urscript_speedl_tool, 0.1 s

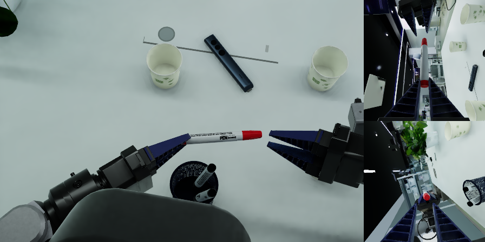R 151 879 299, -91 13 40, 3 97 -24, 31. L 5 886 299, 87 1 49, -2 100 2, 16. Camera 1140, 0 94 35, 100 0 0

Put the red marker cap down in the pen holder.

speedl(in_tool([0.000, -0.002, -0.079, 0.00, 0.00, 0.00]), a=5) # right
rq_move(177) # right
speedl(in_tool([-0.015, -0.023, -0.006, -0.29, 0.34, 0.58]), a=5) # left
rq_move(255) # left
